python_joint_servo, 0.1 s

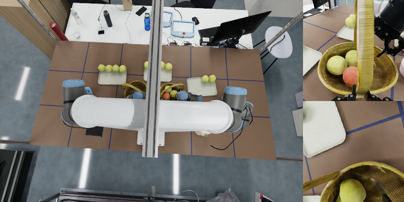R joints 19 -80 122 -84 84 -180, 338 -238 107, 31 2 -95, -92 23 -30, 86. L joints -14 -124 -95 -142 -88 -20, 315 -74 128, 23 -67 -70, -92 -39 7, 22. Camera -171 -12 1587, 29 2 -96, 5 -100 0
right.servo_j([0.330, -1.403, 2.133, -1.461, 1.472, -3.148])
right.gripper.move(0.086)
left.servo_j([-0.242, -2.159, -1.653, -2.476, -1.541, -0.352])
left.gripper.move(0.022)

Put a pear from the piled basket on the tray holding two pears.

right.servo_j([0.376, -1.287, 2.063, -1.528, 1.504, -3.241])
right.gripper.move(0.087)
left.gripper.move(0.000)
